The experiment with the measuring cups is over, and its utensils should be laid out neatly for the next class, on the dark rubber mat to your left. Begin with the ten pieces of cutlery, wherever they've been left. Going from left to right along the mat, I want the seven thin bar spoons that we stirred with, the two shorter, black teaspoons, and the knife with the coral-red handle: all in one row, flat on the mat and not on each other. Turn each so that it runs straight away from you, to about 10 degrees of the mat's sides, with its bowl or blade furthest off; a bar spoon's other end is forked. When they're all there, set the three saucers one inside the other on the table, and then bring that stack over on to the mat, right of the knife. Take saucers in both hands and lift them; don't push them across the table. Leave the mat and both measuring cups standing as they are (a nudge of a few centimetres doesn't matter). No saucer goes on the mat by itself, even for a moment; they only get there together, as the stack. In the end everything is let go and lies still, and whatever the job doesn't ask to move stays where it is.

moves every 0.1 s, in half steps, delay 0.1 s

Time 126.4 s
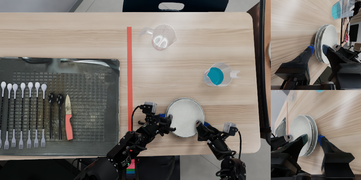C585 R573712240468562571580558485029e569643167 L543711243569561540570429489025e470651194

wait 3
R502482500 L500482500
R500466500 L498464500
R467458508502490498490 L466456497502490496490
R433462513502482498490 L432460493502480496490
R405480515502474500490 L405478489500472496490
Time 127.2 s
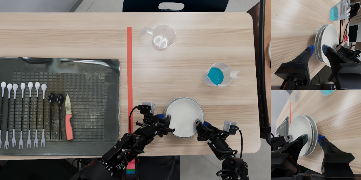C585 R567706242464563569582557491029e569642165 L536705243566561544570429492025e463652189

R392494518502472502490e495506510 L395490488500468496490
R386498520500470502490e492510521 L388496490500466498490
R388494524502470502490 L392492494502466498490
R386492525504470502490 L394490496504466498490
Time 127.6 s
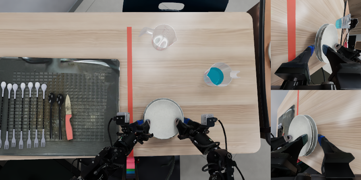C585 R543706245448563558582557510029e566644168 L513705239554561558570430509025e450651175

R382496523504472502490 L390494494502466498490e469480429
R380496523502472502490 L390496492502466498490e479478428
R380494523502470502490 L390494494502466498490
R380492525504470504490 L390494494502466498490
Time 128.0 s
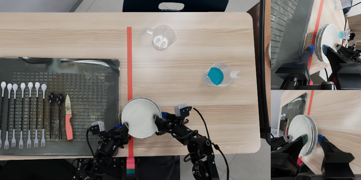C585 R523705248439564547579556526029e561648175 L494705236542561567567429522025e444647164

R378494525502470504490 L390496492502466498490
R376494521502470504490 L392496492502466500490e502476448
R374492521502470504490 L392494494502466500490e514480447
R374494519502470504490 L392496494502466500490
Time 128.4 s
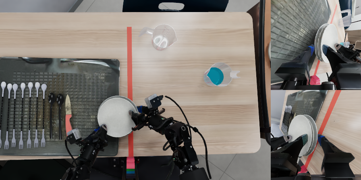C585 R496706252429563531570557544029e550650189 L471705234525561575561430537025e442642155

R376494521502470504490 L394498494502466500490
R413510513502480504490 L426514496502476500490e523500482
R445524510502490504490 L454530499502486500490e536514495
R476526500500496504490e485484539 L480532495500490498490
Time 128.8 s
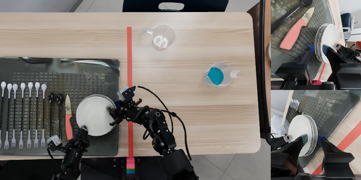C585 R482710254426563522564557552029e541648199 L459709233515561578556430545025e445641152

R488516501e496488530 L488520499
R490500505502498504514 L494506506502496498514
R490494505502498502511 L496502504500498498511e512504499
R488494501500500504508 L494500500500498500508e512502497
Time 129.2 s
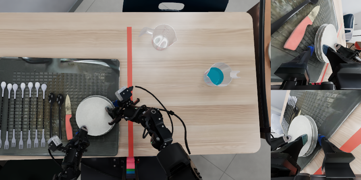C585 R482712255426563523564555553039e540647203 L459710234515560579555429544034e447643152

R484492495498500506500 L492502497
R486492495498498506500 L492502497
R484492495500498506500 L492502495
R490490499 L492500495
